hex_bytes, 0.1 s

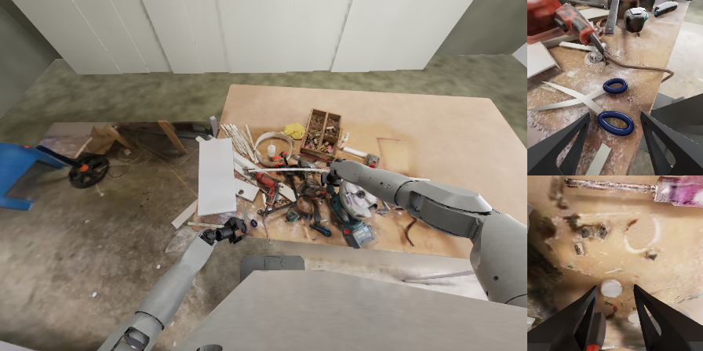R 369 936 399, -1 100 -1, 99 1 -12, 55. L -114 934 152, 71 63 32, 41 0 -91, 76. Base. Camera 949, -1 90 44, 100 1 0

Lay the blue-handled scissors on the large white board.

7FB7FC7FD7F48007FA63180080080080080080027E800800800
